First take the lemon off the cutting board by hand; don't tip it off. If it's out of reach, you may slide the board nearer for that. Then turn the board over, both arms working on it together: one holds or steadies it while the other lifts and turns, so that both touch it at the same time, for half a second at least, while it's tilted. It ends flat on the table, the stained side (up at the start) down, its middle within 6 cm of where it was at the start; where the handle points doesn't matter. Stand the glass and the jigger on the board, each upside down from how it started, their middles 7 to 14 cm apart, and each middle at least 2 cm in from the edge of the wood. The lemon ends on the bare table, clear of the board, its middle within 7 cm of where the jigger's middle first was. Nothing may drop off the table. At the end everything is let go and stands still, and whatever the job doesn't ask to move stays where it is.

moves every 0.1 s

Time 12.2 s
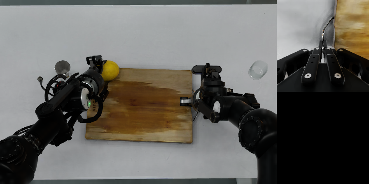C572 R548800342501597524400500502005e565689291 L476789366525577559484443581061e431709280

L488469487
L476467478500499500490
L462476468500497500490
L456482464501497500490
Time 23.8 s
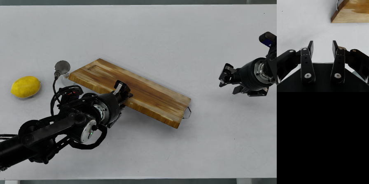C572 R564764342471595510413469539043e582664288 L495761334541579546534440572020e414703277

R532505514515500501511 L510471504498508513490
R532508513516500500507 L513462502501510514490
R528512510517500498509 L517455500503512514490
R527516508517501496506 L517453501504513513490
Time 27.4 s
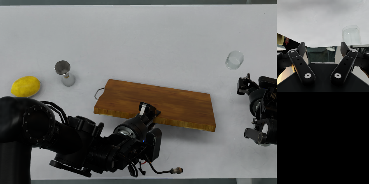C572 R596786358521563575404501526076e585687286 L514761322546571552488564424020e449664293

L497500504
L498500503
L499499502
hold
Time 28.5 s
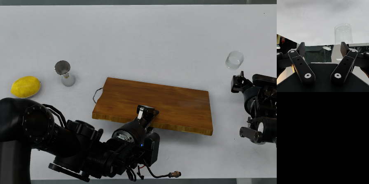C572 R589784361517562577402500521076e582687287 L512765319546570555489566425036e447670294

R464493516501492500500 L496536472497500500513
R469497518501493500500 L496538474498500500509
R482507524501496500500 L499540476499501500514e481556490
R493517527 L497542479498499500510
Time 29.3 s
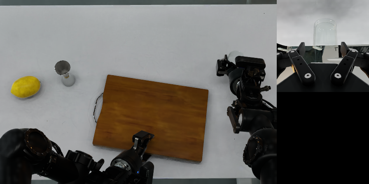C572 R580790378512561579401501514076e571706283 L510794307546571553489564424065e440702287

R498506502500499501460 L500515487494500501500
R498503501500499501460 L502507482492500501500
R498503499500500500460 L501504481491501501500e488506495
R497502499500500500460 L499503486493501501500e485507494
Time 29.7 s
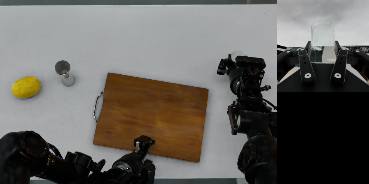C572 R581791378511560579401500514051e569710281 L511796303546576547488557419065e438704285

R497502499499500500460 L495505491495499501500
R497502499499500501460 L498503493
R497502499 L500502495
R498502499 L500503495
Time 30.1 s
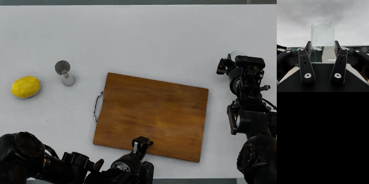C572 R580791378511561579401500514051e569710281 L510796302545577545489555418065e436704285

R499501499 L500503495
R499501499 L500502495
L501501497
L501501498
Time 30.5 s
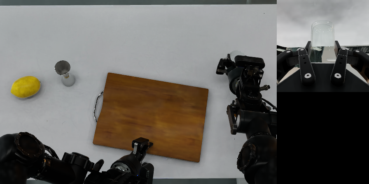C572 R580791378511561579401500514051e569710281 L510797301545578545488555417065e436705285

hold
hold
R500493497
R499485495
R494470491502501506490
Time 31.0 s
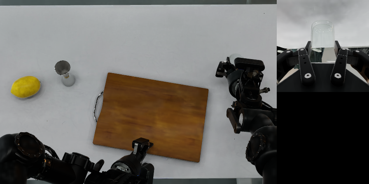C572 R579789375510562578401498514051e573701285 L510797301545578544488554417065e436705285

R490457492505503512490
R480460487507507524490 L498491498
R470467484509510533490 L497483497500499499500e485497499
R465478477506511539490 L492470500497491492500e469498494
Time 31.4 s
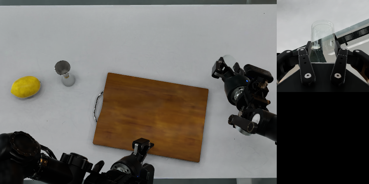C572 R567777367495557582411460522051e585688286 L510791300546577545491554416065e432704284

R464483476504510541490 L487463501494484485500
R466485475501509541490 L483465512490477476500
R467487475498509541490e530520474 L483470521487472470500
R466487475495507542490e526521473 L478476531485470468505
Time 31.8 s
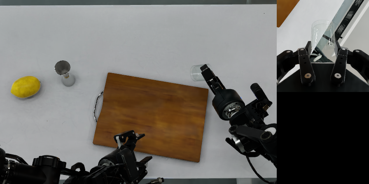C572 R549771357472547584454417531051e597692278 L507777305558564550536535414066e416704277

R467490474492506542490 L479478533483472466505e460509465
R468490475489505540490 L478480536481475465505e467508466
R466489476488503540490 L477482534480476465500
R466488477485502539490e508519479 L478480535479479465500
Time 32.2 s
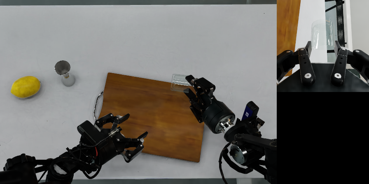C572 R533766346449537578510413548051e601699270 L501767319569546556569482430071e405707266

R466490476482501538490e506520479 L481479534478482463500
R468492480479500536490 L482479536478484465500
R467495485478498535490 L485481534478486466500
R467498501480498530490 L496487532484491474500
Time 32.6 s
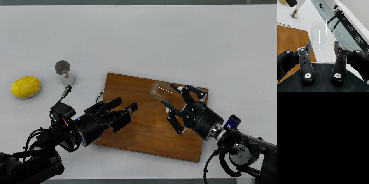C572 R519763338431528567548448571051e601706266 L496758332575527560558430458071e403710262

R468504512482498525490 L507495528488494481500
R474503516490498515490 L514499520494497490500
R482503515495499507490 L515501514498499496500
R492501510 L510501507
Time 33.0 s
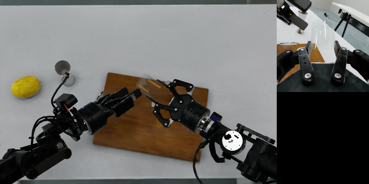C572 R510765343424523561555470578051e593712268 L500758340576522561550420467071e409714264

R497499505 L504499503
R500499503
R501500503
R502500503
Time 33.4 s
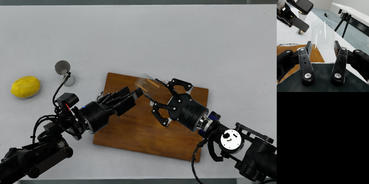C572 R509765343424522561555470578051e592712269 L500758340576522561550420467071e410714264

R501499503
R501499502
hold
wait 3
L505501504
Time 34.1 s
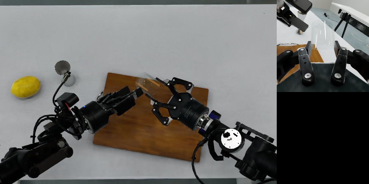C572 R509764344425523562555469578051e592712269 L500758340576522561550420467071e411714265

L510503508
L517504513
L522505516
L518503512
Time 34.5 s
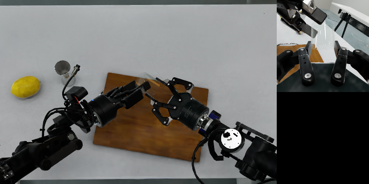C572 R510764344425523562555469578051e592712269 L506760346576522561550420467071e417716268

L512501506
L505501503500500500460
L503501502500500500460
L502501501500500500460
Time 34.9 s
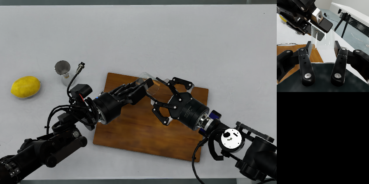C572 R510764344425523562555469578051e592712269 L508760347576522561550420467049e419716269

L502499500501501500460
L502499499500501500460
L501499499500500500460
hold
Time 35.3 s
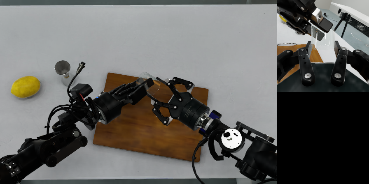C572 R510764344425523562555469578051e592712269 L508760347576523561550420467049e419716269

hold
hold
hold
R499501499500500500520
R499500499500500500520
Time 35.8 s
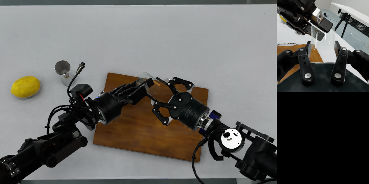C572 R509764344425522562555469578059e592712269 L509760347576522561550420467050e419716269

R499500499500500500518
R502501502 L499502501
R503501502 L499502501
R502500501 L499502501
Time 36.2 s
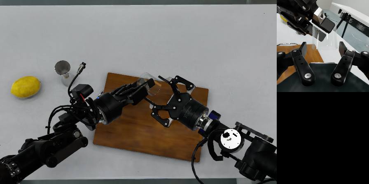C572 R509765343424523562554469578070e592712269 L509760347576522561550420467050e420716269

hold
hold
hold
R505499497
R508498494
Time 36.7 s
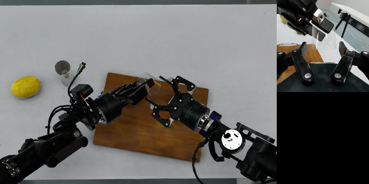C572 R510764343425522562555469578070e594711268 L509760347576522561550420467050e419716269

R516496487 L496505500504499506490
R523494481 L492509499507497512490
R527494479 L486515497510495521490
R527494479 L482520496513494527490
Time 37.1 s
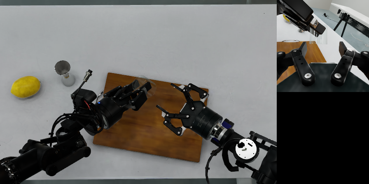C572 R519761336425522562555469578070e601708264 L505766346566532568569439462050e418715269

R520496484 L481520496512495530490
R514498489 L481521497510496531490
R506498494 L481520497509497531490
R502499498 L483521496507499531490
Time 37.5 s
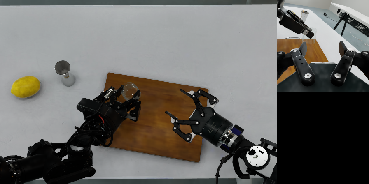C572 R524760332425523562555469578070e606705261 L495776345543547577590482461049e420713272

L490524496503500523490
L495527498502500515490
L498528499500500508490
L500526498
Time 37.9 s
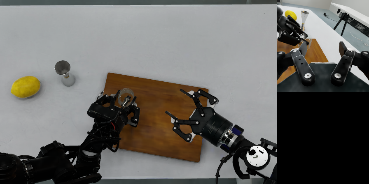C572 R524760332425523562555469578070e606705261 L493787344533553578592500460049e425715273

L501517499
L500511498
L501504499500500499525
L500502499500500500525
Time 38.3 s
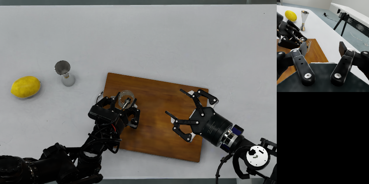C572 R524760332425523562555469578070e606705261 L493790344534553578592500460059e427717272

L500502499500500500522e499505495
L500501500500500500506e499504495
L499502499
hold
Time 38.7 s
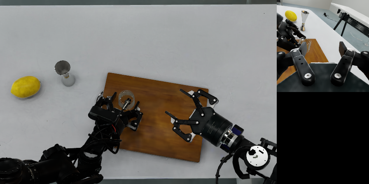C572 R524760332425523562555469578070e606705261 L493791344534553578592500460073e427718271

hold
hold
hold
hold
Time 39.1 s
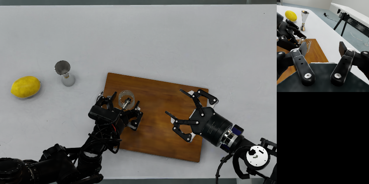C572 R524760332425523562555469578070e606705261 L493790344534553578592500460073e427718271

hold
R499499500504499497500 L498498495
R498498501507498494500 L496495491
R497494504514496488500 L490489483
